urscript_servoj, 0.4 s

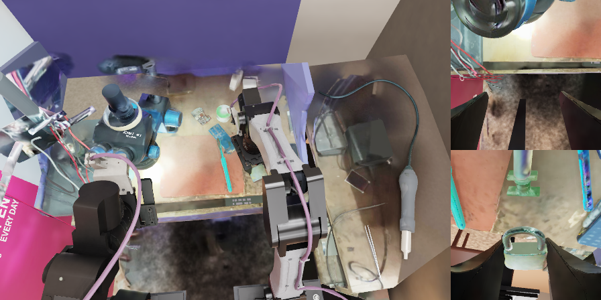R joints 5 114 86 -60 -1 -12, 347 -149 56, 4 1 -100, 29 -96 0, 42. L joints -11 47 57 -52 -9 -8, 227 150 225, 74 1 -67, 0 -100 -1, 79. Camera 39 -48 884, 41 -2 -91, -8 -100 -1
servoj([0.0873, 1.9941, 1.5048, -1.0437, -0.0099, -0.2061]) # right
rq_move(131) # right
servoj([-0.1977, 0.8253, 0.9902, -0.9105, -0.1484, -0.1318]) # left
rq_move(22) # left

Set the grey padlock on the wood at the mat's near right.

servoj([0.0801, 2.0489, 1.4240, -0.9621, -0.0039, -0.2253]) # right
rq_move(255) # right
servoj([0.0815, 0.9387, 1.2649, -1.1557, 0.0755, 0.0785]) # left
rq_move(20) # left
